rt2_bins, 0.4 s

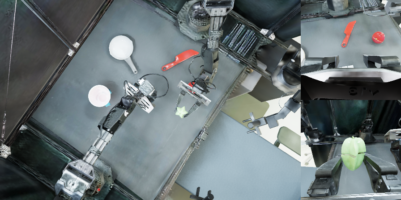R -167 -14 208, 2 100 -7, 100 -2 1, 39. L 0 -34 160, -14 -72 -68, -98 20 0, 51. Camera -99 117 1417, 5 -9 -99, -83 -55 0

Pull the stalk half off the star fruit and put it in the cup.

0 128 128 128 128 128 128 255 121 160 145 127 129 144 42
